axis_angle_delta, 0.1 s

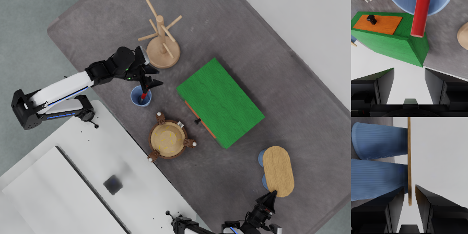R 352 -430 109, 98 21 -1, 1 -2 100, 20. L 307 179 180, 61 -54 -59, 35 84 -41, 51. Camera 176 -70 1286, 7 9 -99, 75 -66 0

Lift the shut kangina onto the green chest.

right position: -2.1 -0.4 0.0; rotation: -0.67 -0.74 -0.01 0.2; gripper: 2.0
left position: 0.0 0.0 0.0; rotation: 0.20 0.86 0.46 0.1; gripper: 5.0
